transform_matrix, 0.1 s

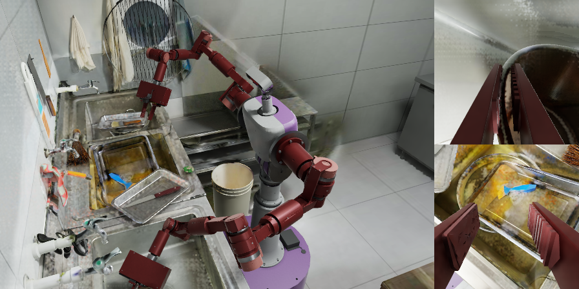R 535 -326 203, 46 35 -82, 62 -78 1, 41. L 757 408 -102, 64 61 -46, -73 67 -13, 6. Base. Camera 677 1072 970, -28 -78 -56, -94 34 0
right matrix: 0.637 0.620 0.458 0.535 0.511 -0.784 0.352 -0.326 0.577 0.010 -0.817 0.203; gripper: 0.041
left matrix: -0.226 -0.731 0.644 0.757 -0.422 0.669 0.612 0.408 -0.878 -0.133 -0.459 -0.102; gripper: 0.006
base: 0.000 0.000 0.000

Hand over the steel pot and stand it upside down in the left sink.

right matrix: 0.637 0.620 0.458 0.535 0.511 -0.785 0.351 -0.326 0.577 0.010 -0.817 0.204; gripper: 0.040
left matrix: -0.210 -0.723 0.658 0.760 -0.393 0.678 0.621 0.411 -0.895 -0.129 -0.427 -0.116; gripper: 0.000
base: 0.000 0.000 0.001
